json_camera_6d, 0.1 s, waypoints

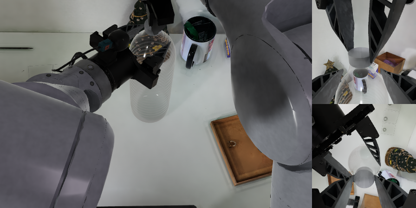R -5 -142 665, -4 47 88, -25 -86 45, 32. L -5 -121 706, 60 -55 58, 78 57 -26, 61. Camera 847, 4 -47 -88
{"right": {"position": [-0.005, -0.142, 0.665], "rotation": [-0.968, 0.201, -0.151, -0.248, -0.861, 0.445], "gripper": 0.032}, "left": {"position": [-0.005, -0.121, 0.706], "rotation": [0.188, -0.610, -0.770, 0.780, 0.569, -0.260], "gripper": 0.061}}

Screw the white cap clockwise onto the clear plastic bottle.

{"right": {"position": [-0.006, -0.142, 0.665], "rotation": [-0.967, -0.236, 0.091, 0.251, -0.854, 0.456], "gripper": 0.029}, "left": {"position": [-0.005, -0.120, 0.707], "rotation": [0.184, -0.618, -0.764, 0.779, 0.566, -0.271], "gripper": 0.052}}
